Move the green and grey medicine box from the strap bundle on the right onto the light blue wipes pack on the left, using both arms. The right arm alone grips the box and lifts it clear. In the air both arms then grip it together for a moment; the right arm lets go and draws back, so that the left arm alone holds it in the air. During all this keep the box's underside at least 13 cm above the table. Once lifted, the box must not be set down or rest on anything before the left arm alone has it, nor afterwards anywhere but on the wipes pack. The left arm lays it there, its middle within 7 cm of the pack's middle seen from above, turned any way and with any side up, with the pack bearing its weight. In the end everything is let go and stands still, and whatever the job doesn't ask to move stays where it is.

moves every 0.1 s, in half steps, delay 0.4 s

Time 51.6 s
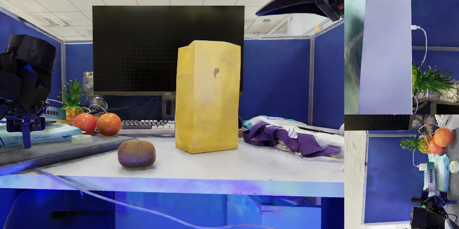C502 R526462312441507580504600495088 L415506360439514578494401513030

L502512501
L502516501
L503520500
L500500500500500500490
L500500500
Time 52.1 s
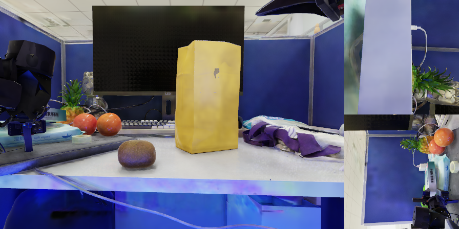C502 R526462312441507580504600495088 L415507360439512578493401509030

hold
hold
hold
L502502501500500500516
L502504501500500500516
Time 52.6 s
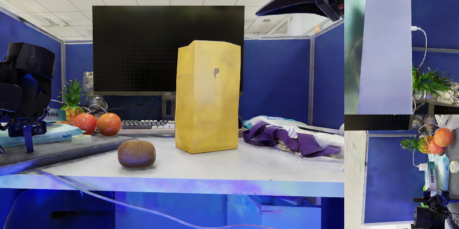C502 R526462312441507580504600495088 L415507360439511578492401509030

L497508503493500496532
L495510506488502492521
L494516510481502489529
L494520510478502486520
L495522509478502486517
L493524508479502487508
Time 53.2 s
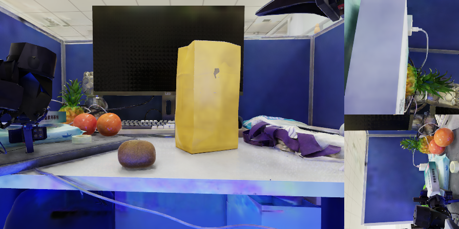C502 R526462312441507580504600495088 L414508361439517577489401513068

L504518495485500493500
L513512482491500495500
L527500462
L536492449
L537462445
